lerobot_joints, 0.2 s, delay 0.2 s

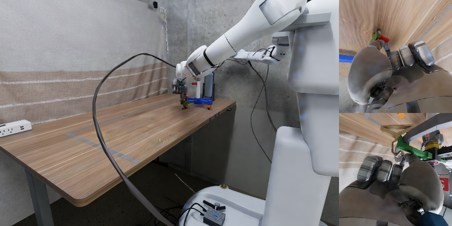R joints -51 -68 10 -68 5 46 35, 555 -447 296, 30 46 -83, -94 2 -33, 0, tips -41 -157 227, -41 -161 226, -20 -142 134, 1 -143 131, 21 -149 123. L joints 1 2 72 -62 39 4 -29, 575 -231 70, 0 -1 -100, 86 -51 1, 0, tips -57 161 212, -58 167 214, -32 149 122, -11 151 120, 9 157 112. Camera -16 916 329, 50 -82 -27, -85 -52 0
{"right_j1.pos": -50.9, "right_j2.pos": -68.1, "right_j3.pos": 10.5, "right_j4.pos": -67.6, "right_j5.pos": 5.0, "right_j6.pos": 46.3, "right_j7.pos": 34.9, "right_grip.pos": 0, "right_thumb_x.pos": -41.1, "right_thumb_y.pos": -157.4, "right_thumb_z.pos": 226.9, "right_index_x.pos": -40.9, "right_index_y.pos": -160.5, "right_index_z.pos": 226.0, "right_middle_x.pos": -19.9, "right_middle_y.pos": -142.3, "right_middle_z.pos": 134.2, "right_ring_x.pos": 1.2, "right_ring_y.pos": -142.9, "right_ring_z.pos": 130.8, "right_little_x.pos": 20.9, "right_little_y.pos": -148.7, "right_little_z.pos": 123.5, "left_j1.pos": 0.9, "left_j2.pos": 1.9, "left_j3.pos": 72.2, "left_j4.pos": -62.5, "left_j5.pos": 39.4, "left_j6.pos": 4.4, "left_j7.pos": -28.7, "left_grip.pos": 0, "left_thumb_x.pos": -57.1, "left_thumb_y.pos": 161.3, "left_thumb_z.pos": 212.4, "left_index_x.pos": -58.4, "left_index_y.pos": 166.9, "left_index_z.pos": 213.7, "left_middle_x.pos": -31.6, "left_middle_y.pos": 148.8, "left_middle_z.pos": 122.2, "left_ring_x.pos": -10.7, "left_ring_y.pos": 150.6, "left_ring_z.pos": 119.7, "left_little_x.pos": 9.0, "left_little_y.pos": 156.5, "left_little_z.pos": 112.4}

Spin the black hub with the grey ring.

{"right_j1.pos": -56.3, "right_j2.pos": -66.4, "right_j3.pos": 16.9, "right_j4.pos": -70.1, "right_j5.pos": 4.2, "right_j6.pos": 45.4, "right_j7.pos": 35.6, "right_grip.pos": 0, "right_thumb_x.pos": -41.2, "right_thumb_y.pos": -157.2, "right_thumb_z.pos": 227.0, "right_index_x.pos": -40.9, "right_index_y.pos": -160.5, "right_index_z.pos": 226.0, "right_middle_x.pos": -19.9, "right_middle_y.pos": -142.3, "right_middle_z.pos": 134.1, "right_ring_x.pos": 1.1, "right_ring_y.pos": -142.9, "right_ring_z.pos": 130.8, "right_little_x.pos": 20.9, "right_little_y.pos": -148.7, "right_little_z.pos": 123.5, "left_j1.pos": 0.9, "left_j2.pos": 1.9, "left_j3.pos": 72.2, "left_j4.pos": -62.5, "left_j5.pos": 39.4, "left_j6.pos": 4.4, "left_j7.pos": -28.7, "left_grip.pos": 0, "left_thumb_x.pos": -57.4, "left_thumb_y.pos": 160.8, "left_thumb_z.pos": 212.7, "left_index_x.pos": -58.2, "left_index_y.pos": 166.5, "left_index_z.pos": 213.5, "left_middle_x.pos": -31.6, "left_middle_y.pos": 148.8, "left_middle_z.pos": 122.2, "left_ring_x.pos": -10.7, "left_ring_y.pos": 150.6, "left_ring_z.pos": 119.7, "left_little_x.pos": 9.0, "left_little_y.pos": 156.5, "left_little_z.pos": 112.4}
